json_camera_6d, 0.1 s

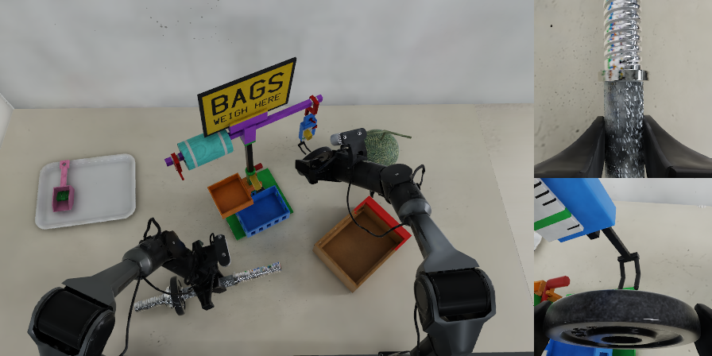R 115 -42 963, -63 -24 74, 78 -25 58, 96. L -114 250 980, 43 51 75, 24 73 -64, 25. Camera 1046, 0 -43 -90
{"right": {"position": [0.115, -0.042, 0.963], "rotation": [-0.045, -0.940, -0.338, 0.778, -0.245, 0.579], "gripper": 0.096}, "left": {"position": [-0.114, 0.250, 0.980], "rotation": [0.868, -0.459, -0.193, 0.245, 0.731, -0.638], "gripper": 0.025}}

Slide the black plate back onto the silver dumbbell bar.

{"right": {"position": [0.104, -0.018, 0.953], "rotation": [-0.116, -0.934, -0.337, 0.783, -0.295, 0.547], "gripper": 0.055}, "left": {"position": [-0.114, 0.250, 0.979], "rotation": [0.867, -0.459, -0.192, 0.246, 0.731, -0.636], "gripper": 0.000}}
